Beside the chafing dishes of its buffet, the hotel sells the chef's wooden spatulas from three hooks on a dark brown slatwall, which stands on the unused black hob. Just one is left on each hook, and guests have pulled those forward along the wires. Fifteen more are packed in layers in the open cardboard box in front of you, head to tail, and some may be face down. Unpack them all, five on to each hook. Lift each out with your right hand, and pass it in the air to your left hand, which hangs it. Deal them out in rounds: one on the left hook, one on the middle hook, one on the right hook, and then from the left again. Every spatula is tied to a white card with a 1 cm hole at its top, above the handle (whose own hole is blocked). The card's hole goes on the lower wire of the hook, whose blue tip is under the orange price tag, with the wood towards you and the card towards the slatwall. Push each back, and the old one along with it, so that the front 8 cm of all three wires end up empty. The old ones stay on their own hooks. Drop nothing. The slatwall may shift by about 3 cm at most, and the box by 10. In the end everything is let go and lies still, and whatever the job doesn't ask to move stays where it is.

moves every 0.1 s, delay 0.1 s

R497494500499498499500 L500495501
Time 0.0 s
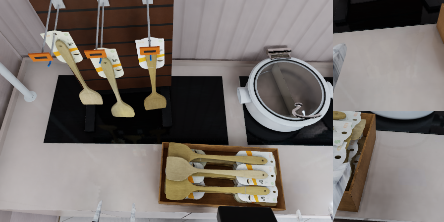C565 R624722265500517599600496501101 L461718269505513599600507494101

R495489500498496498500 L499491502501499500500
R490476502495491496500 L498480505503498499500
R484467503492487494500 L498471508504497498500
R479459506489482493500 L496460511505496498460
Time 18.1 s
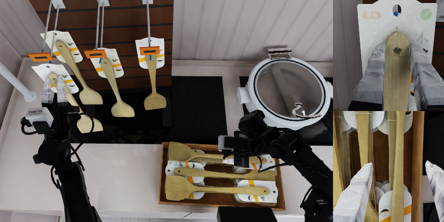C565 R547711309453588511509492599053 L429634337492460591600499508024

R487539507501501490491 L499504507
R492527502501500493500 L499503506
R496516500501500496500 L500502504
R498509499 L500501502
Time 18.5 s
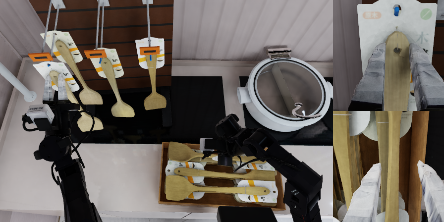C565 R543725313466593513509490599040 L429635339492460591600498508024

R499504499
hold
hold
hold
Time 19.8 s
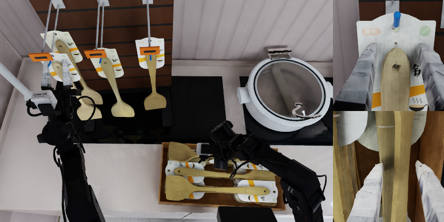C565 R542738313466593513509490599034 L428633350493452588600500509041

R500501501500500500468 L493513546508502500500
R500500500500500500483 L493514537504500500500
R501500500500500500483 L495515530500500499500
R500501500500500500483 L497511518
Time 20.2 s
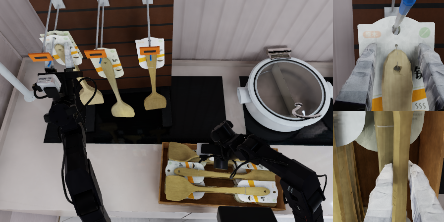C565 R542738313466593513509490599018 L427634365494442581600500508041

L498508511
R501495500 L499506495497500499500
R501490500 L500506482495500499500
R500479498 L503502456492500499508
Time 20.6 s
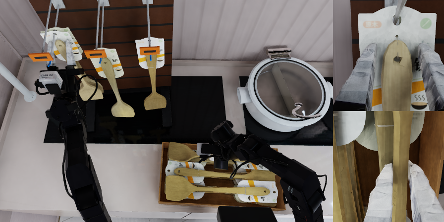C565 R543738313467593512509490599018 L427636366493445583600499508041

R498470497 L506493433491500500508
R497465494 L508484419492499500505
R497464491 L510479416493499500500
R498472492 L509480433495499501500
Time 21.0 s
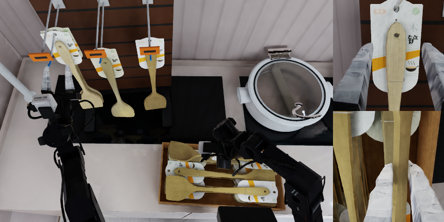C565 R543728311467594512509491599018 L428638345494458590600499506049

R497480494 L507484450497498501500
R498490496 L504491473
R498495498 L500498489
R499498499 L499502498
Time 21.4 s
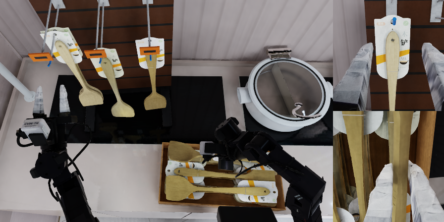C565 R543721309466593513508490599018 L430632329493460591600500508049

L499504500
L499504500
L499504500
L499503500
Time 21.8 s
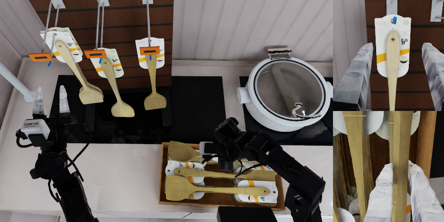C565 R543721309466593512508490599018 L430633329493461592600500508049

L499502500
hold
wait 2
R503493504502504500490 L506496500502501499500
R507486507504508501490 L511492500504502498500
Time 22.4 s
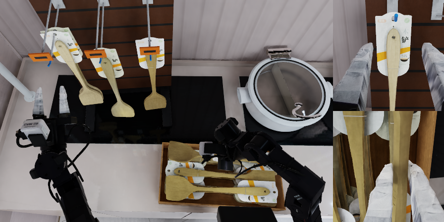C565 R543721309467593513510489599018 L429633329493461592600499508049

R512468514510516504490 L526484498507506495500
R517455521514524507490 L539476496511509492500
R519442528518529513490 L553473495513514487500
R519437534521533517490 L562474494514519482500
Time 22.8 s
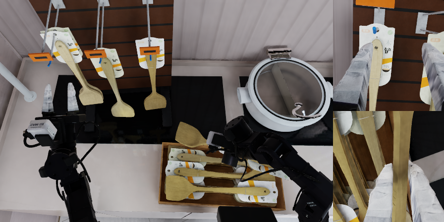C565 R548708316468588536538477590018 L438628329494454589599488500049

R518435538522534522490 L567479495512523478500
R515436540521533525490 L569485496510526475500
R514438542521532528490 L571494498506528472500
R512436543523531532490 L573500500504530470500
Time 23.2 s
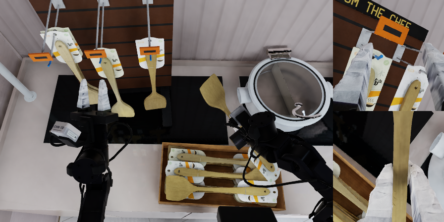C565 R555682331473561574582475551018 L461621326500441581586458470049

R512439542523529535490 L577510504499530468500
R512442539523527536490 L579518508495530467500
R512449534523525537490 L583525510492527467500
R511455530523523538490 L583530510490524468500
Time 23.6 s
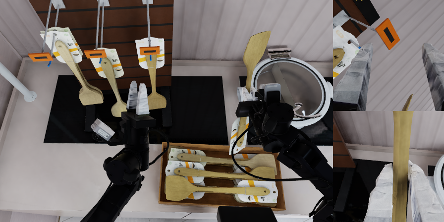C565 R560656347489521597599513508018 L487624326501442581540426446049

R513466522522522539490 L583539513488519469500
R514473516522521540490 L579546517486513470500
R514483506520519540490 L568556526487504473500
R513491498518518540490 L557563533486497476500
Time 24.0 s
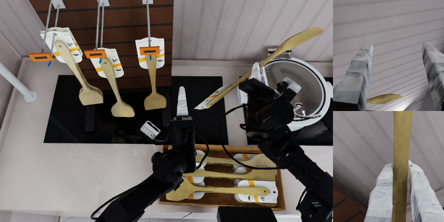C565 R568643355524489597570571490018 L515638331491458590485411457049

R508499492514514534490 L539564537488492481500
R506502489511510529490 L523560537490489486500
R505502490507506520490 L510545529494490490500
R503501493505504512490 L503531521496492495500
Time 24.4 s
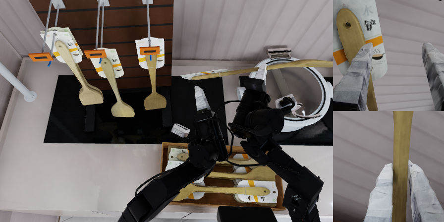C565 R570644352543489589538592493018 L523657342473474593469411466049

R502500496503502505490 L501517511498496498500
L500506504
hold
hold
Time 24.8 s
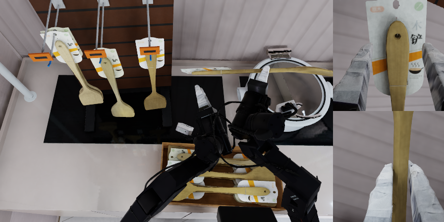C565 R571643350547489588529596496018 L524663346467478592468411467049

hold
hold
hold
hold
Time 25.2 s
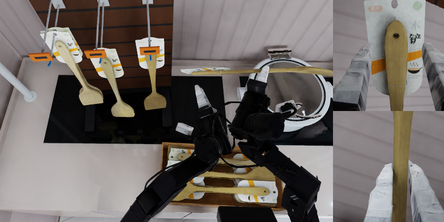C565 R571644350547489588530595496018 L524663346467478592468411467049

hold
L497497509500499499500
L495494519501499498500
L495493522
L498496520
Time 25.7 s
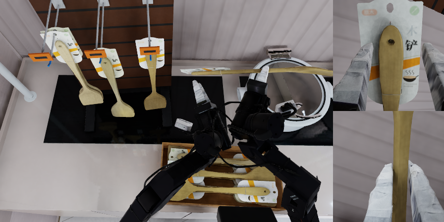C565 R571644350547489588530595497018 L522660350465478591465413466049

L501498516499500500492
L501498513500500500492
L502499508500500501495
L502501505
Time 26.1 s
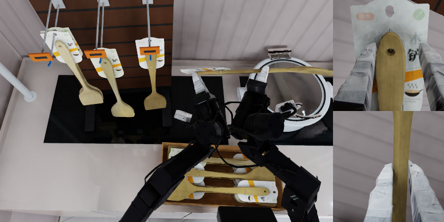C565 R571644350547489588530595497018 L522658355465478591465413465043

L503502503499501501460
L502502502500500501460
L501500501500500501473
L500500501500500500476
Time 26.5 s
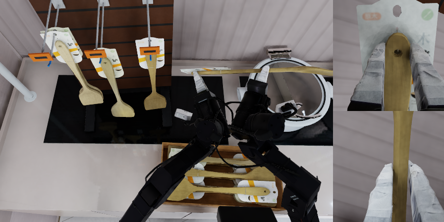C565 R571643350546488588529596498018 L522659356465478591465413466025

L500501500500500500476
L500500500500500500476
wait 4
R499501501499500500533
R499501501499500500533
R501499500501500501525
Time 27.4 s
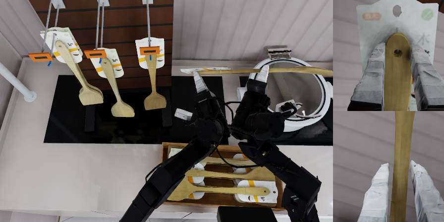C565 R571643350546489588530595496034 L522659356465478591466412466025

R501499500501500501506
hold
hold
hold
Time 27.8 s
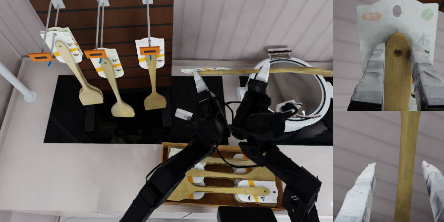C565 R571643350547489588530595497049 L523659357465478591466412466025

R499499496
R500498491
R498497481499499498500 L501499500499501502490
R499493472498497497500 L502498500499501504490
R493485462494489484500 L506491499494505519490
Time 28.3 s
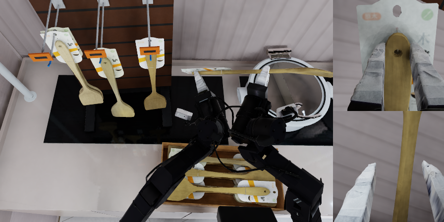C565 R571643346546489588532595495049 L523659357466478592468411467025

R489478456488482470500 L511485499490509533490
R491475461489479461500 L507472487493511539490
R496476471491477456500 L503460477497513539490
R501481486495479455540 L494446460505513535490
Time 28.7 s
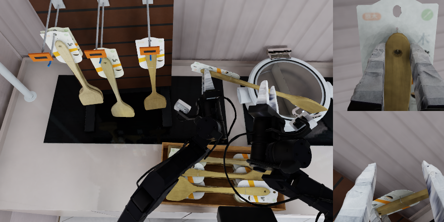C565 R566633331516488598572570497049 L530656356491478597512403479025

R504481494499479454540 L488436447512514532490
R506488500502479455536 L475434439518511529490
R507492499503479457517 L466436436521508527490
R503510495501476459507 L452449444521500525490
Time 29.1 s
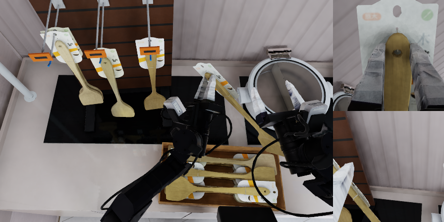C565 R564629329475493597596508526097 L528637338524465591552426458025

R499524491499474461500 L442461454520493524490
R495546483493472464500 L433479473515485523490
R491559477488470468500 L429492487511479522490
R491570468483470473500 L425504499506474521490
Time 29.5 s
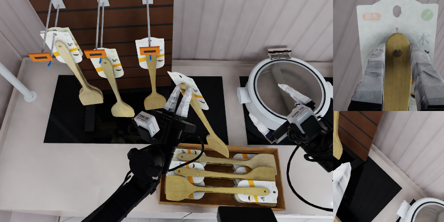C565 R561645320437527573562460568100 L505626325529454584581465453025

R493572462479470478500 L424511506503471519490
R497567454476471483500 L421515510499469518490
R501560450474474486500 L420518512496468517490
R504544456477480491500 L431515515496473513490
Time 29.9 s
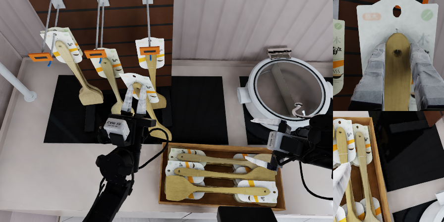C565 R558671302425560528516476596100 L476632330505459591599490490025

R505530464480485494500 L443512519496479510490
R503515481489492497500 L466508522497488506490
R501506495496498499500 L484507525498494502490
L496506517
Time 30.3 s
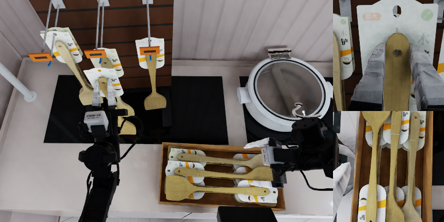C565 R559680292426567505502495600100 L461633336491460591600498509025

L499505509
L499503504
hold
hold
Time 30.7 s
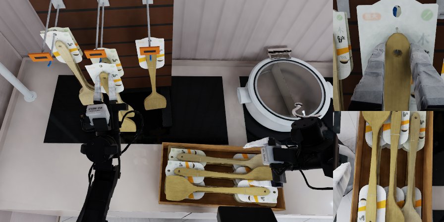C565 R559680292426567505502495600100 L461635339491461592600498509025

hold
hold
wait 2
R494511499499500496485 L499500501
R488523499498501491485 L498499502
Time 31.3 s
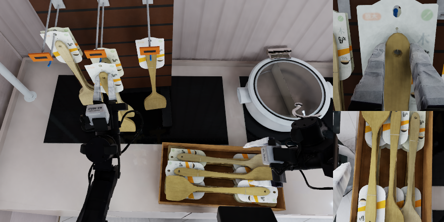C565 R559680293427568506502494600097 L460635339491461592600499509025

R477545493497501483477 L499499503
R468564490497502476484 L500500504
R466573481499500474477 L500501505
R468573475502500474484 L500501506
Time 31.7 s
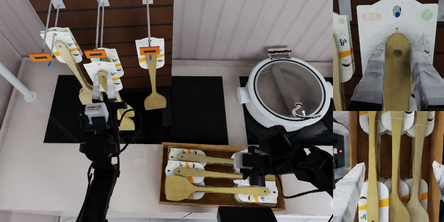C565 R551698291446584508506494600068 L460634339491461591600499510025

R476561474504499478477 L500502506
R482551476505498482483 L500503506
R490536484504499487492 L500503505
R494527488502499491500 L500502504
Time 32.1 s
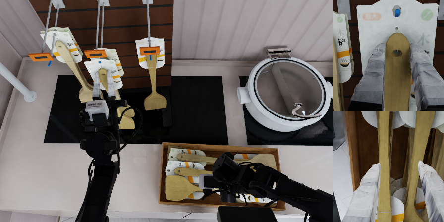C565 R542721284473595514504487599041 L460635341491461592600499510025

R497516494501500495500 L500501503
R499509497
R499504498
R500502499
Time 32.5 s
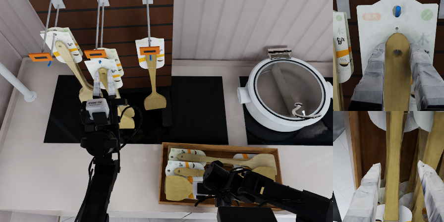C565 R541727282479597515503485599041 L460635342491461592600499510025

hold
hold
hold
R499507500 L500503502500500500507
R499515500 L500506505
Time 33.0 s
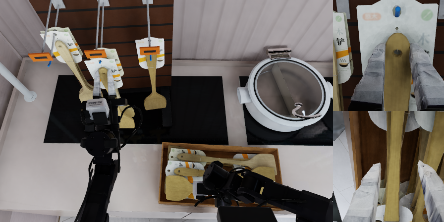C565 R541728282478596515503485599041 L460635342491460591600499510025

R501522500 L499508509499500500518
R502524501 L499508511499500500517
R502521502 L498507521499501500510
R501516502 L497505531500501500500
